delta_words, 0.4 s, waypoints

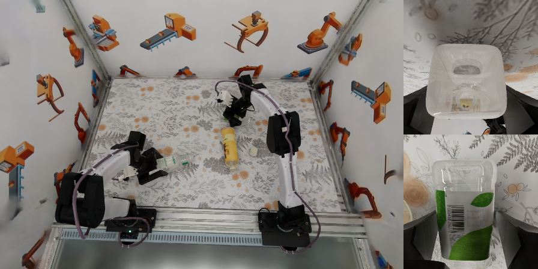R 148 924 614, -47 87 12, 29 2 96, 77. L -186 916 356, 29 95 10, -35 1 94, 78. Camera 942, -1 87 49, 100 1 0

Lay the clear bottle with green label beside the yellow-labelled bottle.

R left 2 up 3 near 2 tipaway 0 open 1 L left 1 down 1 near 1 tipaway 0 open 1
